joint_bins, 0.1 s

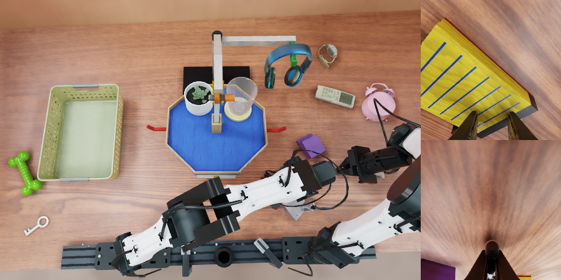R joints -38 110 58 -59 -22 46, 217 -343 16, -2 50 -87, -100 -2 1, 7. L joints -70 130 101 -64 -10 65, 170 -132 28, 13 12 -98, -70 72 -1, 24. Camera 33 31 895, 32 0 -95, -2 -100 -1

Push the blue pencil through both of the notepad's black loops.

130 127 126 129 128 129 0 128 128 128 128 128 128 66
